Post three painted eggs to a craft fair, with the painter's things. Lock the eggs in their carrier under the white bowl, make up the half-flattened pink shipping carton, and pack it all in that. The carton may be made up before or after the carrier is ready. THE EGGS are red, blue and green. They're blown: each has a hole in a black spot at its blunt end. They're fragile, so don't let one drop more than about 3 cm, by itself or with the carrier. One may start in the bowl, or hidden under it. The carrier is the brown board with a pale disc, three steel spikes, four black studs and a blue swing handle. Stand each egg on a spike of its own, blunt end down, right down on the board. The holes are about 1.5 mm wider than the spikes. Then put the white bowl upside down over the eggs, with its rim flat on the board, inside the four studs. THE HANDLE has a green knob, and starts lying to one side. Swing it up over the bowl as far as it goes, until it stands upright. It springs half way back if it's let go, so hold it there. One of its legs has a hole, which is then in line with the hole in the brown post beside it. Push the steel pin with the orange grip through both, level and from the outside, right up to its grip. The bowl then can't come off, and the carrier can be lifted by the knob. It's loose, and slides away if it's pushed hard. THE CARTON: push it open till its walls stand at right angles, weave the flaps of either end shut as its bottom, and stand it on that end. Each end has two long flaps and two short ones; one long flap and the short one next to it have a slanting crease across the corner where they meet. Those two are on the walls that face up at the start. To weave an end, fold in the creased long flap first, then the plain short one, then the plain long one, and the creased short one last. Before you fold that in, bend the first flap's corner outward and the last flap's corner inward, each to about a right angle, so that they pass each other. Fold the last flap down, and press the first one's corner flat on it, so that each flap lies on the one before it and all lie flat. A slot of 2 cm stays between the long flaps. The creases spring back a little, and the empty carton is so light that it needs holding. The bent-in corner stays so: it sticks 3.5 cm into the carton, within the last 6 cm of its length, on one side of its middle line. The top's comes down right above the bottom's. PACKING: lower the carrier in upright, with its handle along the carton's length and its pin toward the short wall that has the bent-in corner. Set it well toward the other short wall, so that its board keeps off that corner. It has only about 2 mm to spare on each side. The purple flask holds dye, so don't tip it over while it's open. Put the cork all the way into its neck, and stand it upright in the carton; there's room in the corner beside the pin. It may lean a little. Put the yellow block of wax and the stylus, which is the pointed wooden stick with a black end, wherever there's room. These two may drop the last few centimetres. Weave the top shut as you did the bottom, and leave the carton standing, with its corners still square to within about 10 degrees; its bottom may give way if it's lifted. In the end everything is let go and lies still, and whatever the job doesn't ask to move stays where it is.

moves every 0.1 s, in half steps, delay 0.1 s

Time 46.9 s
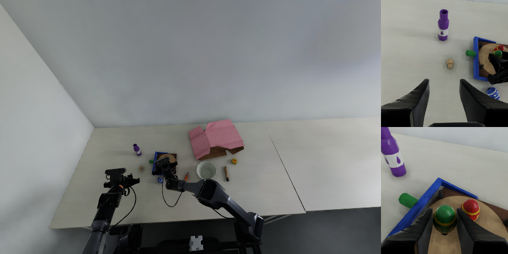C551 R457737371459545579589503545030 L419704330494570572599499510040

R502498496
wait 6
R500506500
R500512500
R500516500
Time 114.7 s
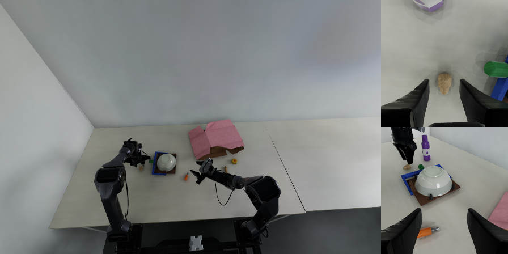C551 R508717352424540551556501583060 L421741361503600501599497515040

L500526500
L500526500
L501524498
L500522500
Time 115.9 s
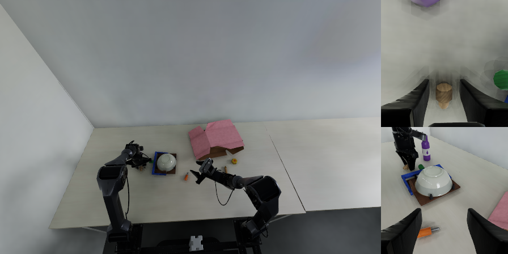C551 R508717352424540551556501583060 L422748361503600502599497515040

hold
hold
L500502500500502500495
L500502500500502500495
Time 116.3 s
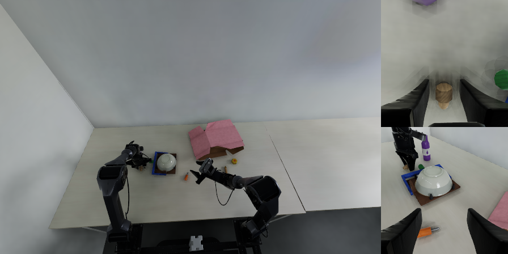C551 R508718352424540551556501583060 L422748361503600502599497515038

L499502502500502500490
L500502500500502500490
L500502500500502500490
L499500502502500501490
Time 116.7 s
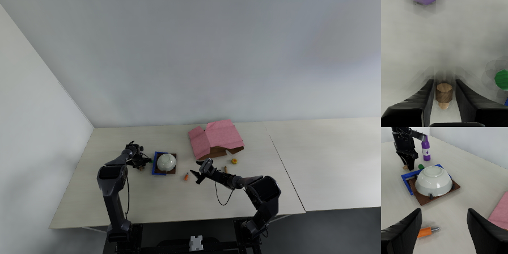C551 R508718352424540551556501583060 L422748360503600502599497515025

L499500502502500501490
L499500502500502500490
L499500502500502500495
L499500502500502500495
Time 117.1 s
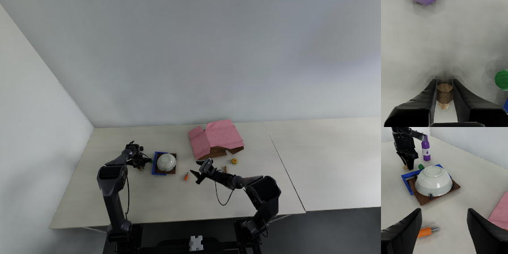C551 R508718352424540551556501583060 L422748361503600502599497515020

L499500502500502500495
L499500502502500501505
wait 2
L497498501500486500500
L496496500501470498500
L494494500501456498500
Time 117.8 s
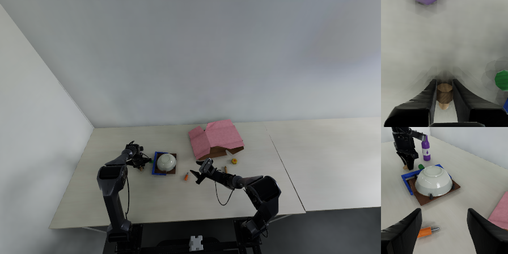C551 R508718352424540551556501583060 L422748360503600502598497518020

L494492500501452498500
L494492500501450498500
L494492500501448498500
L493492501503448499500
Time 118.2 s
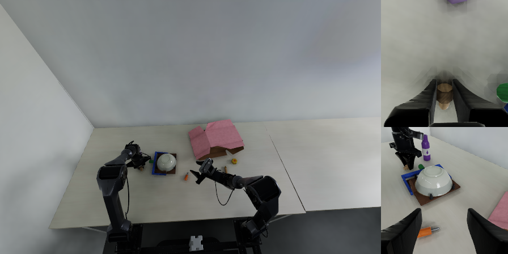C551 R508718352424540551556501583060 L421748360502600503589497545020

L493492501501448498500
L494492500500448500500
L492494499500448500500
L492494499500448500500
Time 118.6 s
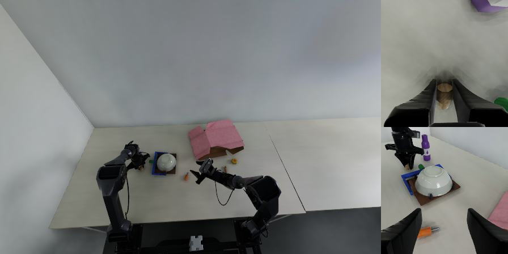C551 R508718352424540551556501583060 L421748360502600504573496569020

L490492498500450500500
L491494496500450500500
L491494496500450500500
L490494494500450500500
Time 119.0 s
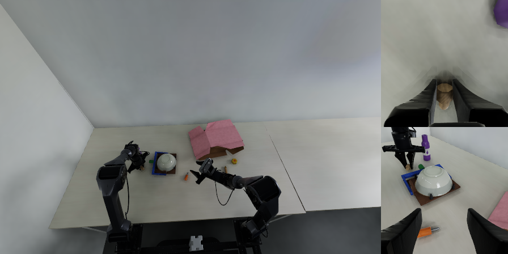C551 R508718352424540551556501583060 L422748360501600504555496584020

L490494494500450500500
L490494492500450500500
L490494492500450500500
L490494492500450500500
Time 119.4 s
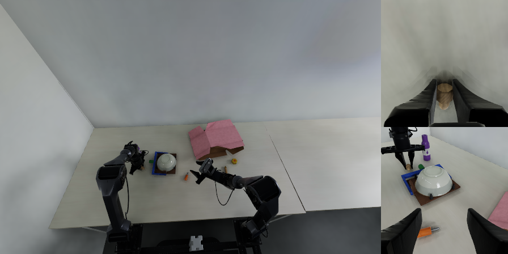C551 R508718352424540551556501583060 L422748359500600505530496595020

L490494492500450500500
L492494492500448500500
L492494492500448500500
L492496492500448500500
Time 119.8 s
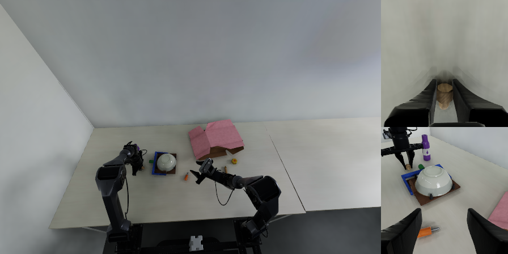C551 R508718352424540551556501583060 L421748359498600504499496600020

L492498492500450500500
L492498492500450500500
L492500492500450500500
L494500493500466500500
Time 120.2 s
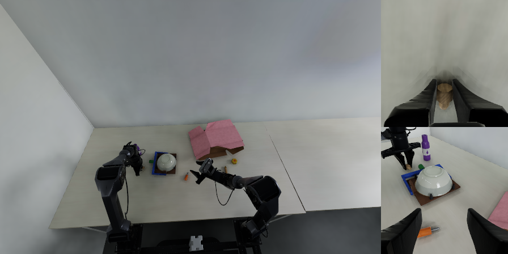C551 R508718352424540551556501583060 L421748358497600503472496596020

L494500493500480500500
L493500495500492500500
L493500495
L495500496
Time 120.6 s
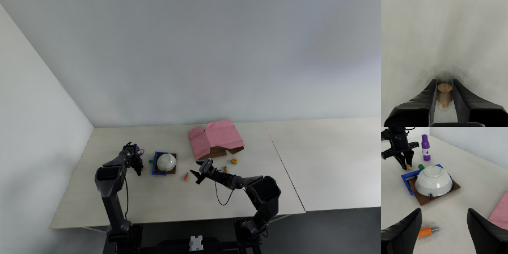C551 R508718352424540551556501583060 L421748358497600503465496594020

L495500496
L495500496
L495500496
L493500495
L495500496
L495500496
L497500497
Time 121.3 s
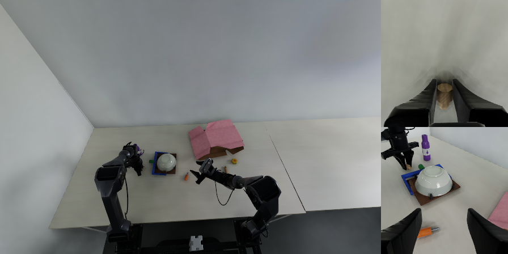C551 R508718352424540551556501583060 L421748358497600504464495593020

L497500497
L497500497
L495500496
L495500496
L497500497
L497500497
L497500497
L497500497
L496500498
L496500498
L496500498
L496500498
L496500498
L496500498500500500519
L496500498500500500519
L500500500500500500511
L503498503
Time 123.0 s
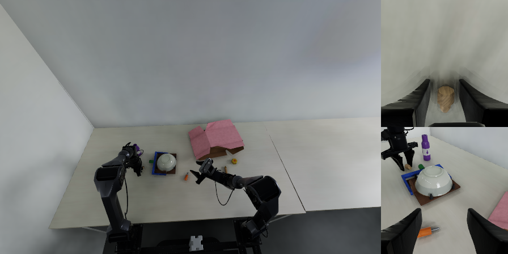C551 R508718352424540551556501583060 L420749357497600503463496593038

L503498503
L503498503
L505494504502504484500
L505488504505504467500
L507488505508508456500
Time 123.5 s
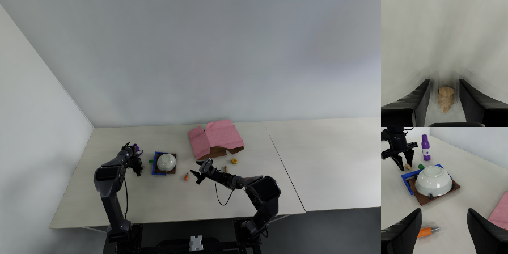C551 R508718352424540551556501583060 L421748357501600504463497593038

L509488504509508452500
L513490505514508452500
L516494504516508450500
L516496504520506452500
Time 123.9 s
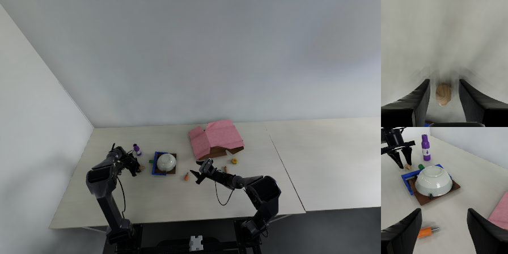C551 R508718352424540551556501583060 L420747358529595511463500593038

L517496501522504453500
L516498502525500454500
L516500502527498455500
L516500504519500469500
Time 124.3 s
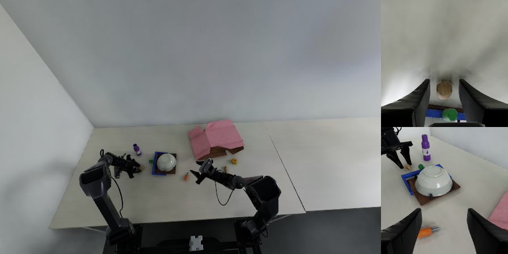C551 R508718352424540551556501583060 L422746358551583523462498592038

L514498504511502483500
L514496504506504492500
L513496501502504494500
L513496501500504496500
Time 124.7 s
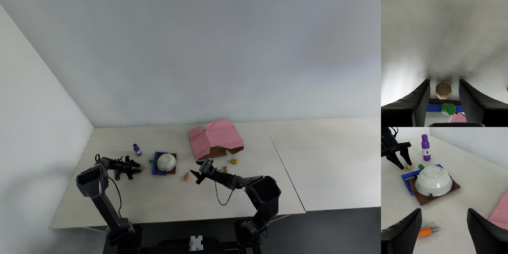C551 R508718352424540551556501583060 L422746358555579528461495592038

L511498500
L511498500
L511498500
L510498502
L510498502
L508498501
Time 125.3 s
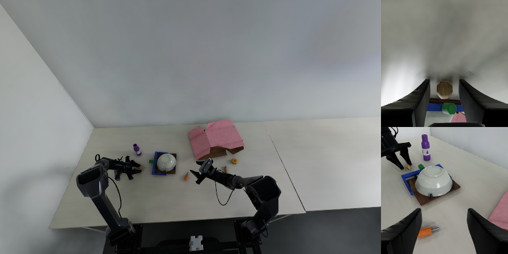C551 R508718352424540551556501583060 L422747358556578527461496592038

L507496503
L507496503
L507496505
L507496503
L507496505
L507496505
L507496503
L507496505
L507496505
L507496505
L507496505
L507496505
L506498502
L504498502
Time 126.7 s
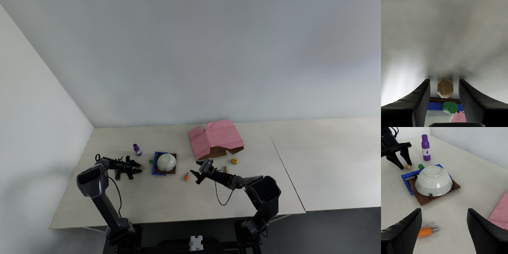C551 R508718352424540551556501583060 L423746358557578526462496592038

hold
hold
hold
L502500501503500499462
L502500501503500499462
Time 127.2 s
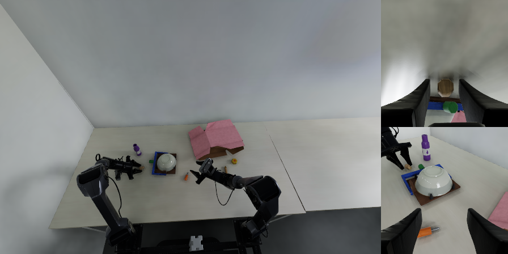C551 R508718352424540551556501583060 L423746358557578526462497592031

L500500500502500501477
L500502500500500500481
L500502500500500500481
L500502500500500500481
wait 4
L499464502504504506490
L498430504505508513490
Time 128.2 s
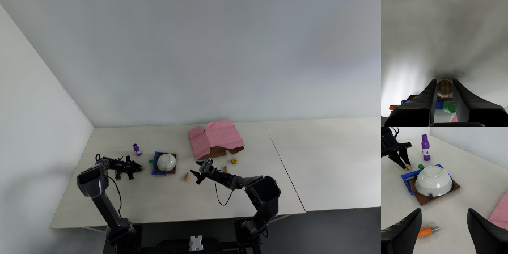C551 R508718352424540551556501583060 L423746358557578527462496593020

L499428508510516524490
L496442514512522533490
L495462513514526538490
L491470516515526541490
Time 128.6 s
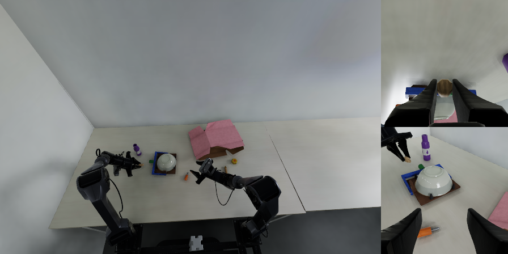C551 R508718352424540551556501583060 L424737360549584524475487596020

L485472520519526543490
L484470524519524543490
L484470524519524543490
L483468525521524543490
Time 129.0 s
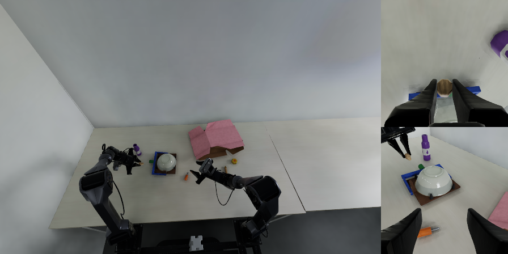C551 R508718352424540551556501583060 L423734362535591524494476597020

L483468525521524543490
L485466526521524543490
L484466528521524543490
L485464526523526544490
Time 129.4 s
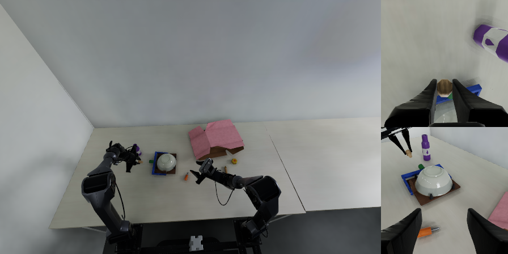C551 R508718352424540551556501583060 L422731363521594527513470595020

L484464528523526544490
L485464526524526542490
L486466524522524541490
L486466522522526541490
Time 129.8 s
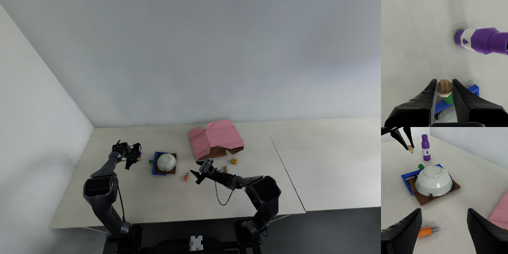C551 R508718352424540551556501583060 L420727367503594534537467587020

L488464523522526541490
L489464526522526541490
L489462526522526541490
L491462527523528540490
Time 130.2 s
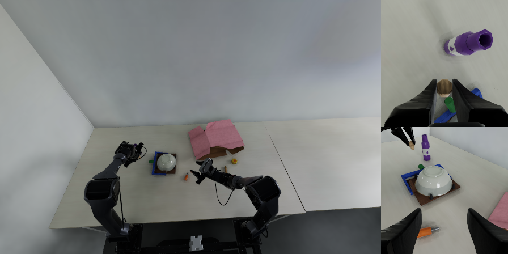C551 R508718352424540551556501583060 L418723370488590542556471577020

L492460525523528540490
L494460526523528540490
L496460526523528540490
L497458527523530540490
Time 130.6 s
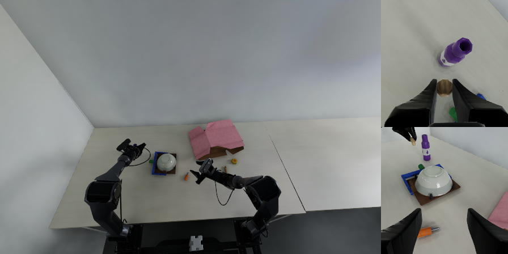C551 R508718352424540551556501583060 L417720373478583551571478567020

L498458525523530538490
L500458526523530538490
L501460524521530537490
L503460525521532537490
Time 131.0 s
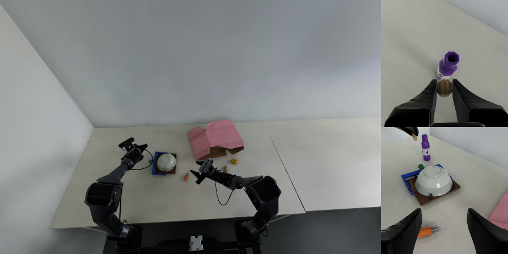C551 R508718352424540551556501583060 L415716376469572562584490553020

L504468517515522526490
L506476511510514513490
L507484505506508502490
L504488502
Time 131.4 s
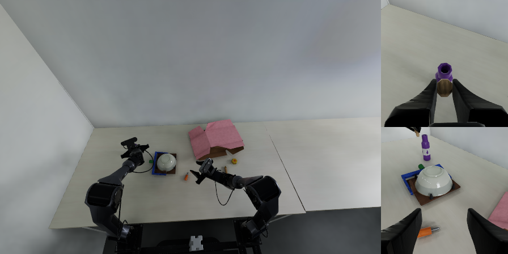C551 R508718352424540551556501583060 L415712379468564570590498543020

L504488502
L502488501
L502488501
L502488501
L502488501
L502488501
L502488501
L502488501
L502488501
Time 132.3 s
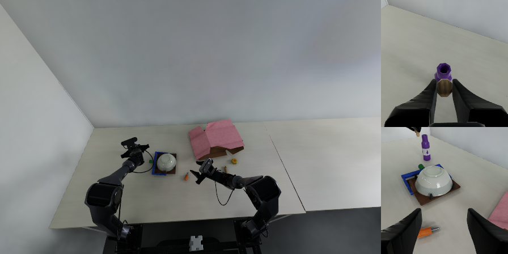C551 R508718352424540551556501583060 L416712379468564570590498543020

L500492500
L500496500
hold
hold
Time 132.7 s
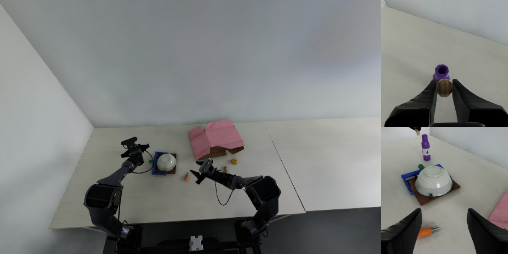C551 R508718352424540551556501583060 L416711380469563571591497542020

hold
L492496510
L486494522
L483490532
L483492536499498497490
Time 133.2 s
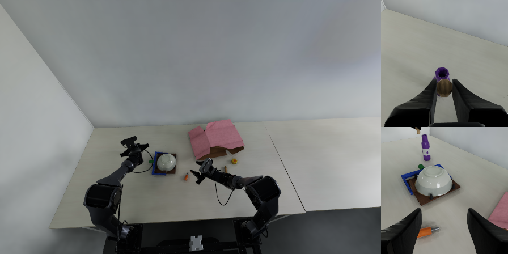C551 R508718352424540551556501583060 L415710381469562572591498541020

L489500526
L491504522
L492504520
L491502522497500497490
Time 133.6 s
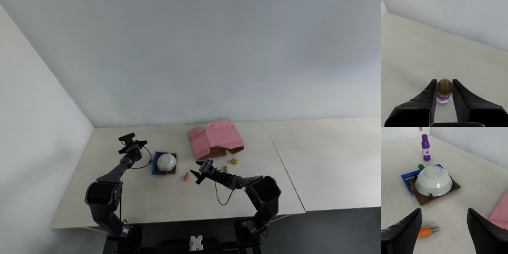C551 R508718352424540551556501583060 L412708385469563571591498542020

L494502519
L498510516
L498516514
L498520514
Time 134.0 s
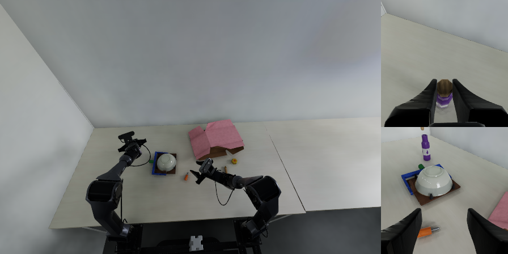C551 R508718352424540551556501583060 L411708387469564571591498541020

L498518514
L499510513
L501506509
L501504507
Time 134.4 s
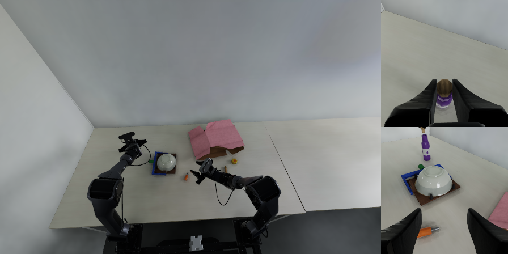C551 R508718352424540551556501583060 L411711388470564570591498541020

L501504507
L500504506
L500504506
L501504507
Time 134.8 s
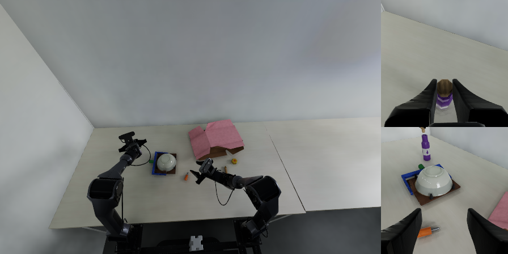C551 R508718352424540551556501583060 L411710388470564571591498541020

L501504507
L501504507
L500504506
L500504506
L500504506
L501504507
L501504507
L501504507
L501504507
L501504507
L500504504
L501504503
L501504503
L501504503
L501504503
L501504503
L499504502
hold
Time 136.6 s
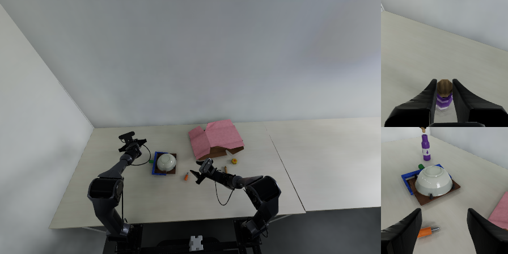C551 R508718352424540551556501583060 L411711389470564570591497542020

hold
hold
L501506503
L501512503
L499514502
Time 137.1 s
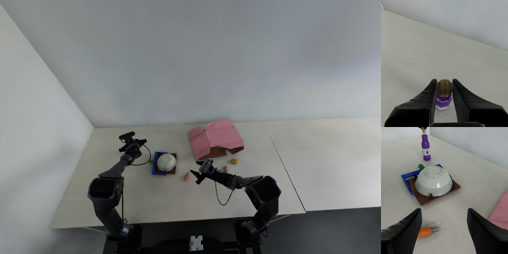C551 R508718352424540551556501583060 L411711389470564571591497542020

L500516500
L501520498
L500522496
L500524496
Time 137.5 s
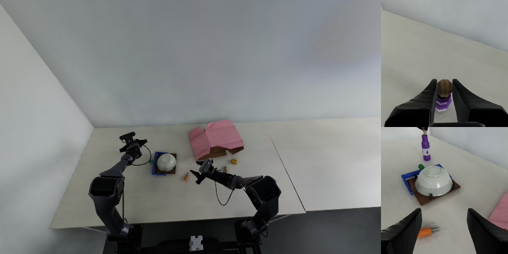C551 R508718352424540551556501583060 L411713390470563571591496542020

L500524496
L500524496
L499524493496500500490
L499524491494498500490
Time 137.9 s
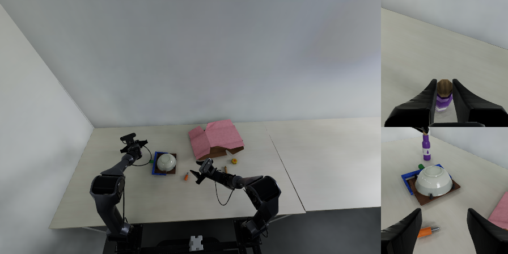C551 R508718352424540551556501583060 L411716390470564571591496541020

L500524489494498500490
L499526487494498500490
L500530485493498497490
L500532485492498499490
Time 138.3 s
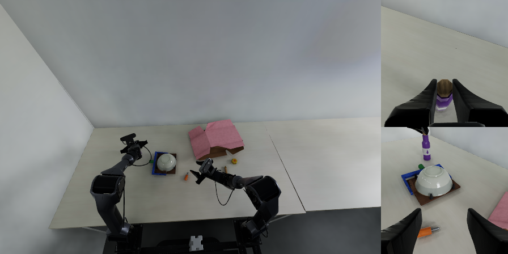C551 R508718352424540551556501583060 L411717390470564571591496542020

L500532485492500499490
L500532485492498499490
L500532485492498499490
L500532485492498499490
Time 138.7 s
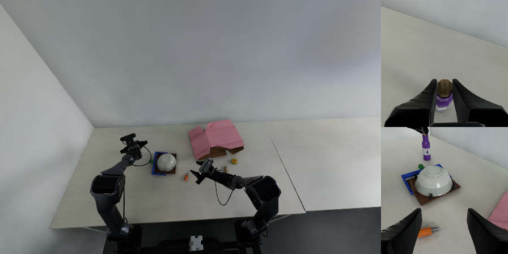C551 R508718352424540551556501583060 L411717390470564571591496542020

L502532486492498499490
L502532486492500499490
L500532485492500499490
L500532485492500499490
